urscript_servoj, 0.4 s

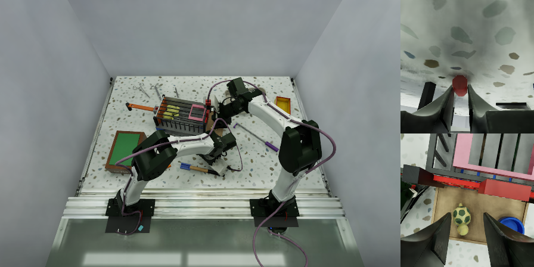R joints 24 106 86 -45 -40 -56, 350 -57 132, 4 71 -70, 100 -3 3, 43. L joints -60 123 86 -51 -16 71, 261 6 14, 26 12 -96, -73 67 -12, 17. Camera -113 11 860, 49 0 -87, 0 -100 0
servoj([0.4112, 1.8483, 1.5015, -0.7888, -0.6926, -0.9827]) # right
rq_move(126) # right
servoj([-1.0544, 2.1438, 1.4936, -0.8877, -0.2761, 1.2399]) # left
rq_move(206) # left

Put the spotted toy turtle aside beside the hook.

servoj([0.4138, 1.8600, 1.4679, -0.7751, -0.7018, -0.9895]) # right
rq_move(124) # right
rq_move(255) # left
